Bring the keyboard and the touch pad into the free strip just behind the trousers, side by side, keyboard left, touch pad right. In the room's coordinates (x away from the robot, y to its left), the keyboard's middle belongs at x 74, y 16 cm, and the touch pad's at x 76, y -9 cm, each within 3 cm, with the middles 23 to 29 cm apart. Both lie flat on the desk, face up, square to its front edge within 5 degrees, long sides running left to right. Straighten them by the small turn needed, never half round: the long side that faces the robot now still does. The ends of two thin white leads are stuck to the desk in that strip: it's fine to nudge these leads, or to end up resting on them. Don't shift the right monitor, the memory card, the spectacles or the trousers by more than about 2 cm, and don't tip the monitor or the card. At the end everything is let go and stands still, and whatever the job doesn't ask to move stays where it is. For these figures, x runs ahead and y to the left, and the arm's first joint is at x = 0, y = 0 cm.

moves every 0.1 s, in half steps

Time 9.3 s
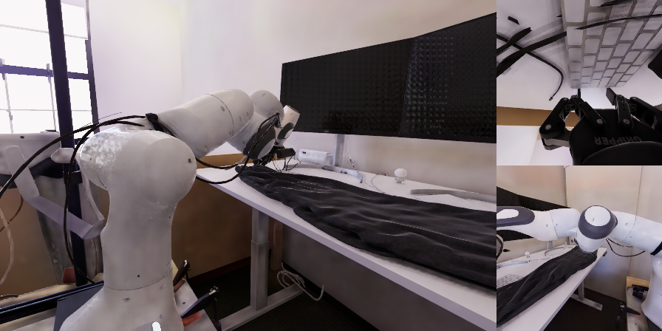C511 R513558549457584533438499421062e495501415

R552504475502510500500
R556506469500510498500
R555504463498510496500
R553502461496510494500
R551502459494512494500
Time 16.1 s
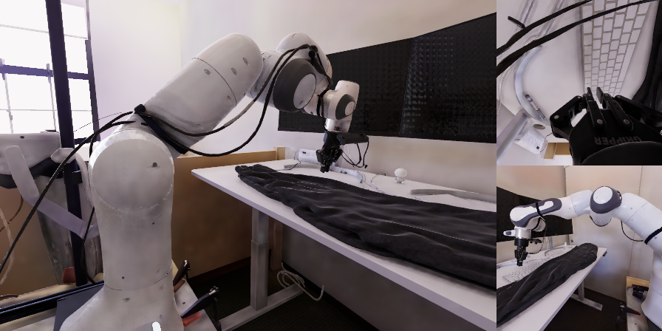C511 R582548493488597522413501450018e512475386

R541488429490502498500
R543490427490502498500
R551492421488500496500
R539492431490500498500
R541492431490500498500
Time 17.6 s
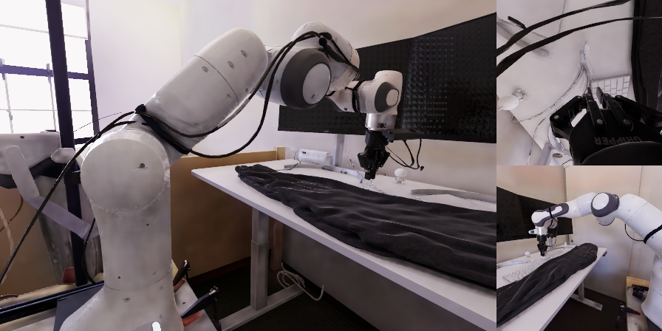C511 R612547457497600509409501459018e518475378

R547516447492500500500
R541520453492500500500
R533520461492500500500
R530522468492500500500
R524520472492500500500
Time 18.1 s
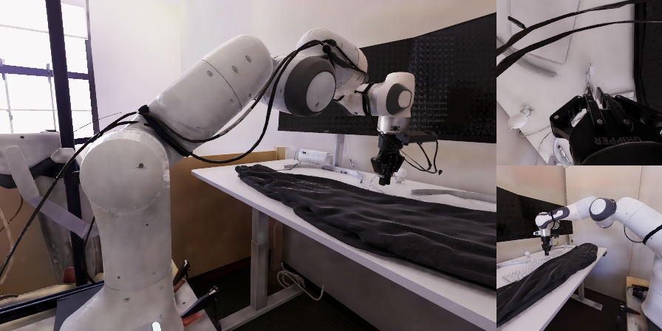C511 R619550449499600505408501462018e520479377

R520518476494500500500
R516514480
R514512484494498502500
R512512486
R512512486494498502500
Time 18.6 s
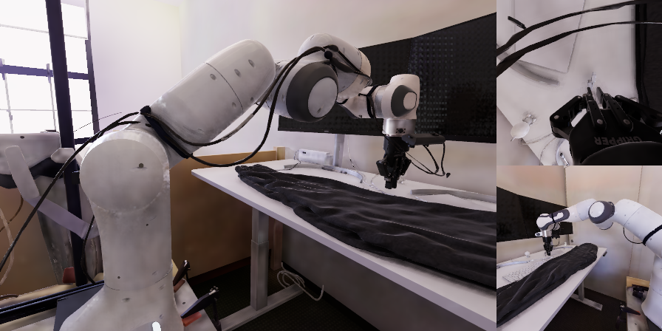C511 R623552445500600502407501463018e521482378

R512514486
R508512490
R504508494
R500506498
R498504500
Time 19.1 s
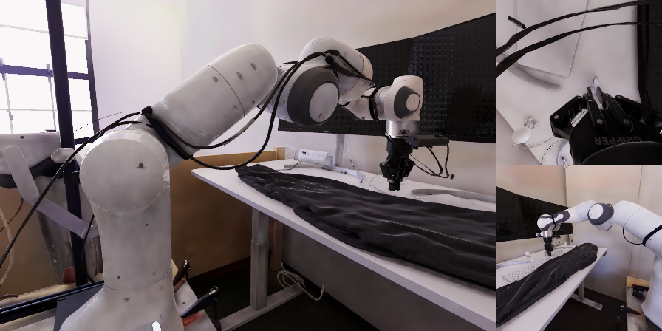C511 R624553443500600501407501464018e522483378

R498504500
R496504500
R498504500
R500504500
hold
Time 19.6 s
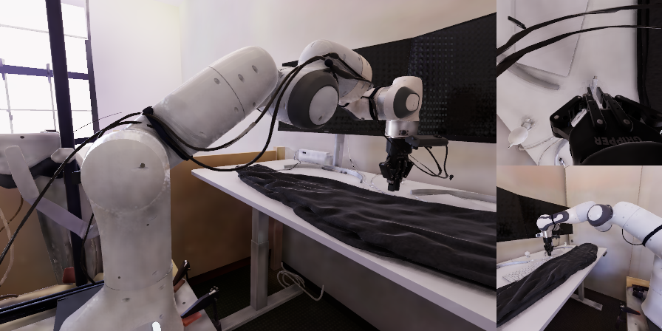C511 R624554443499600500407499462018e522485379

hold
hold
hold
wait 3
R498508498
R498516498
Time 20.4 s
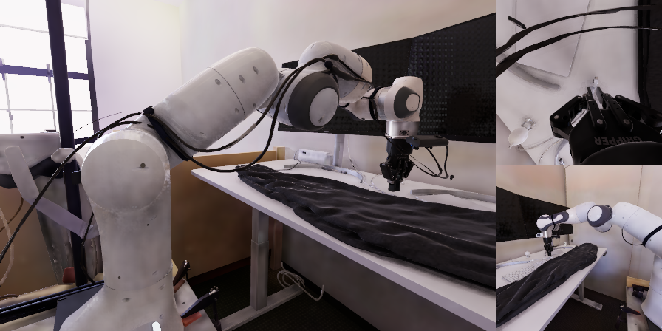C511 R624554443499600500407499462018e523485379

R498522496
R498526496
R500522498
R500520498
R502520500
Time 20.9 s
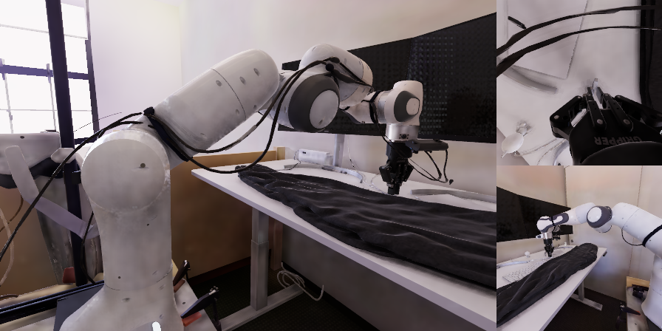C511 R624557443498600499407498462018e523486379

R502522500
R504524500
R504520500
R504514500
R504510500502502496482
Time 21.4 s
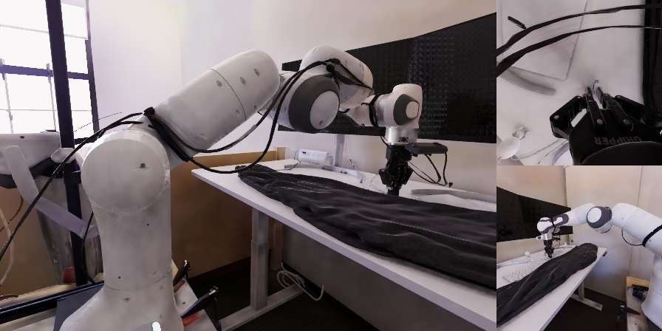C511 R624559443498600499408498462018e523487379

R504508500502502496482
R500508498502502498485
R494508498500502500495
R496508498
R496508498
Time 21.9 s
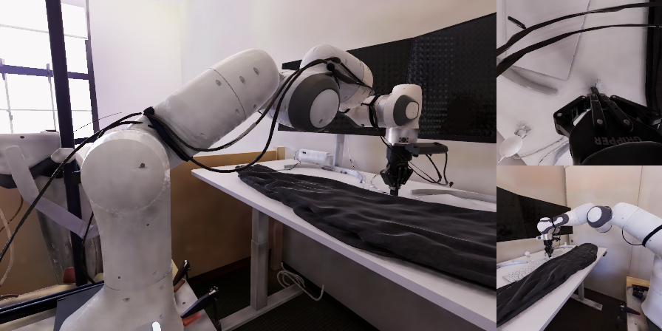C511 R624559443500600500408499462002e523486379

R496508498
R496508498
R496508498
R496508498
R496508498
R496508498
R496508498
R496508498
R496508498
R496508498
R496508498
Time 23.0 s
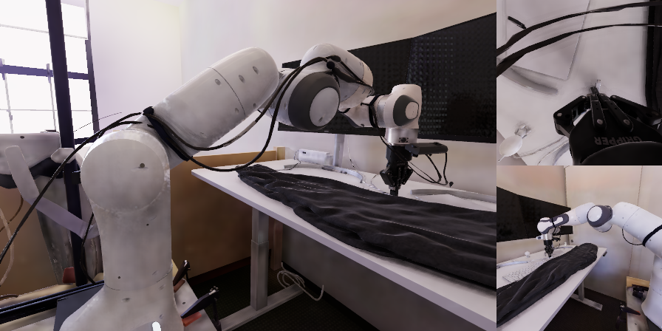C511 R624559443500600500408500462002e523485378

R496508498
R496508498
R500504500494492494498
R504500502488480486498
R506496504482468480498
R510492506480462476498
R510492508480458476498
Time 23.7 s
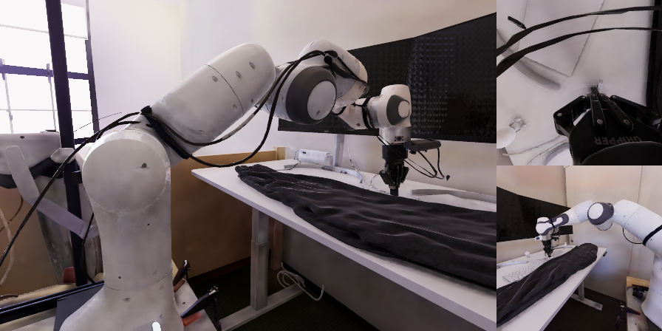C511 R625558444509599493414504449002e521482379

R510492508480456478498
R510492510484454480498
R508494510486452484498
R508494510486452486498
R508494510486450486498
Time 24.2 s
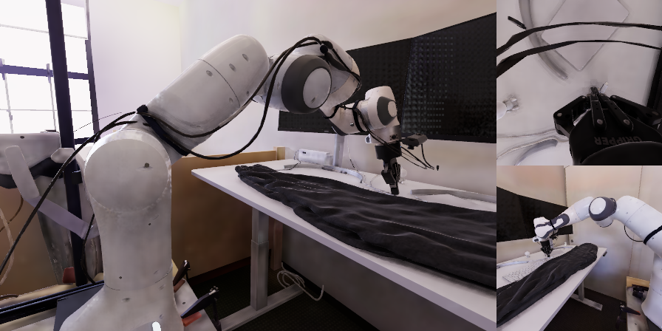C511 R627557445522597488432506427002e518477380

R508494512486450486498
R506494512488450484498
R504492512488450484498
R502492512488450484498
R502492510490452482498
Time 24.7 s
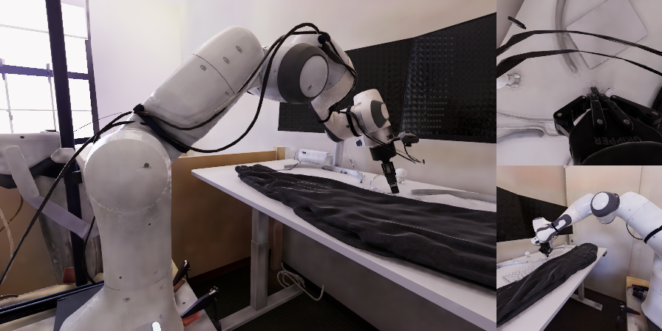C511 R628557447535593489458505410002e516473378

R500492510490452482498
R498488508486462474498
R494486506483470466498
R494488504488482474498
R494488500492492484498
